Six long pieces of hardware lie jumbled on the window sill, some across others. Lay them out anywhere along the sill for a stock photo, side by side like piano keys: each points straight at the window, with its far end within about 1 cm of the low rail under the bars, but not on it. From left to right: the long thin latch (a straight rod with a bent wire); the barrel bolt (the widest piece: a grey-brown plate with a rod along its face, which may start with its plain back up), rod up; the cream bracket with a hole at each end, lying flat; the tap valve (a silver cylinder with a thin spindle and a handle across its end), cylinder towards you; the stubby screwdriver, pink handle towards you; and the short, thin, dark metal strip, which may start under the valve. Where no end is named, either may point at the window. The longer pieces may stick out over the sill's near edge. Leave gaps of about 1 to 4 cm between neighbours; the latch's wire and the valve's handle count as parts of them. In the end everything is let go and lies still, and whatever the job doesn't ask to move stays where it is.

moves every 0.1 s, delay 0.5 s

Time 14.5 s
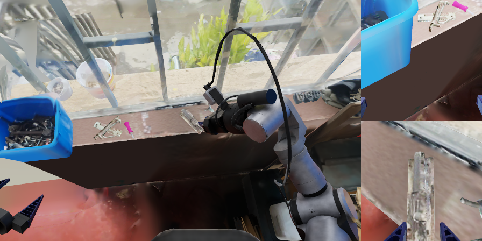C567 R514703338447577535572520566037e582666264 L398669278531559574592501461104e397627165

R497503501
R496504502
R495504501
R495504501
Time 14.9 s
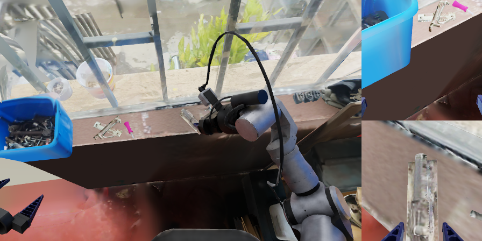C567 R511707339447577534572521566037e580667264 L398669278531559574592501461104e397627165

R495504502
R496503501
R497500500
R498500500
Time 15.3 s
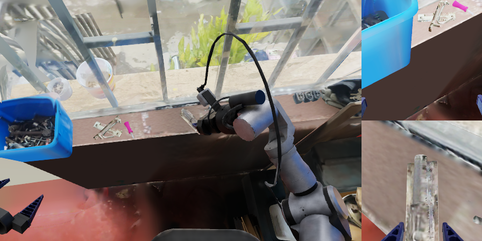C567 R510709340447577534572521566037e579667265 L398669278531559574592501461104e397627165

R498500500
R498500500
R498500500
hold
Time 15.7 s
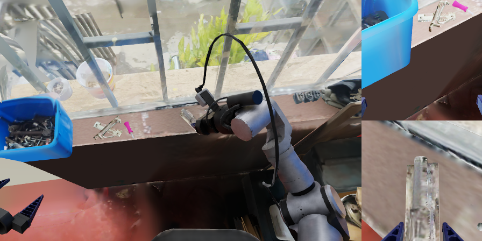C567 R509710340447577534572521566037e578667265 L398669278531559574592501461104e397627165

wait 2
R500499500500500500463
R500500500500500500463
R500500500500500500478
R500500500500500500482
R500500500500500500482
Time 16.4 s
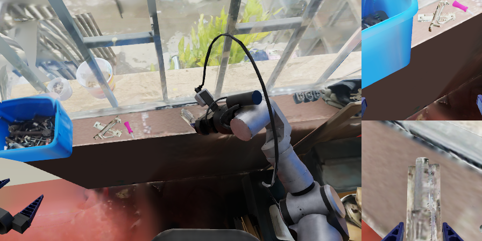C567 R509710340446577534572521566037e578667265 L398669278531559574592501461104e397627165

R500500500500500500482
R500488499
R500476498
R501479501489518508490
